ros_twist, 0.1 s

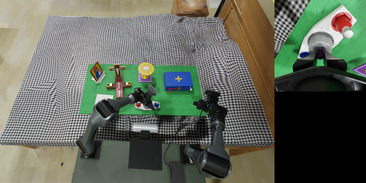R 268 -382 460, 51 -15 -85, 27 96 0, 56. L 330 -49 322, 25 -27 -93, 75 66 1, 13. Camera -138 21 1347, 47 1 -88, 5 -100 2

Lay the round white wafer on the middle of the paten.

right_twist: {linear: {x: 0.000, y: 0.000, z: 0.000}, angular: {x: 0.00, y: 0.00, z: 0.00}}
right_gripper: {position: 0.056}
left_twist: {linear: {x: 0.003, y: -0.003, z: 0.006}, angular: {x: 0.00, y: 0.00, z: 0.00}}
left_gripper: {position: 0.009}
